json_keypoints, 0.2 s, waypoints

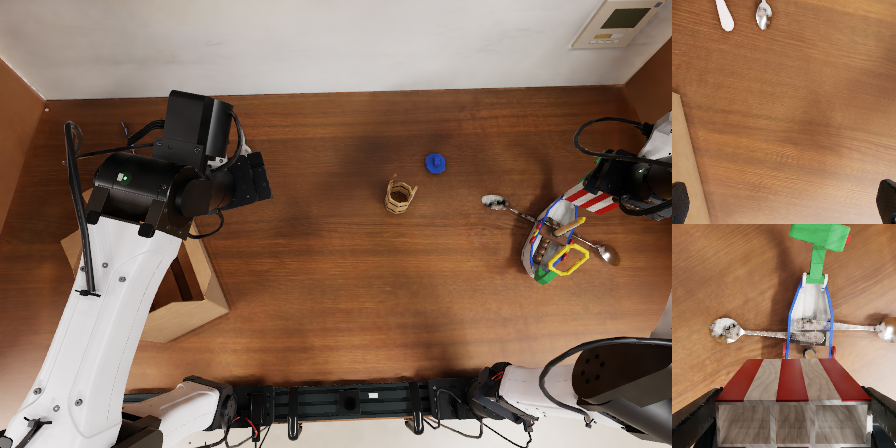R 326 -437 255, 35 -19 -92, -50 -87 -1, 66. L 338 186 285, 48 1 -87, 19 -98 9, 89. Camera 67 31 793, 36 -2 -93, -3 -100 0
{"right": {"points": [284.2, -414.1, 364.8, 347.7, -399.9, 255.1, 304.9, -474.6, 254.5]}, "left": {"points": [280.3, 184.1, 389.5, 348.6, 132.4, 289.4, 328.2, 238.8, 279.6]}}

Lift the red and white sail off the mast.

{"right": {"points": [268.9, -373.3, 369.1, 340.3, -360.2, 265.3, 308.6, -434.9, 265.8]}, "left": {"points": [297.4, 163.4, 382.4, 362.9, 98.0, 288.3, 339.7, 202.6, 263.7]}}
